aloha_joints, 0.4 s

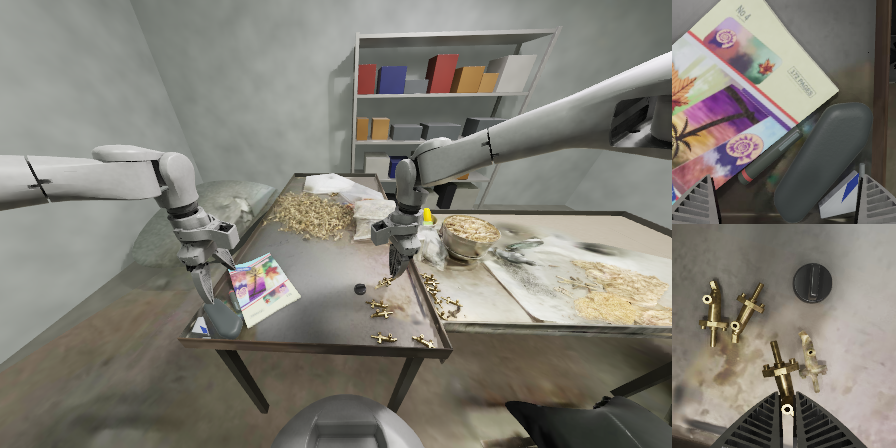R joints 70 -37 -132 -106 42 -37 55, 495 -163 87, 0 0 -100, 97 23 0, 9. L joints -84 79 141 -118 -10 32 -78, 434 366 121, 0 0 -100, -100 6 0, 110. Base. Camera 49 25 573, 84 0 -54, 0 -100 -1
[-1.473, 1.372, 2.467, -2.063, -0.177, 0.552, -1.354, 0.92, 1.230, -0.638, -2.308, -1.850, 0.731, -0.647, 0.968, 0.08, 0.000, 0.000, 0.000]

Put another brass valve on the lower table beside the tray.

[-1.473, 1.372, 2.467, -2.063, -0.177, 0.552, -1.354, 0.91, 1.279, -0.740, -2.384, -1.821, 0.630, -0.517, 1.032, 0.00, 0.000, 0.000, 0.000]
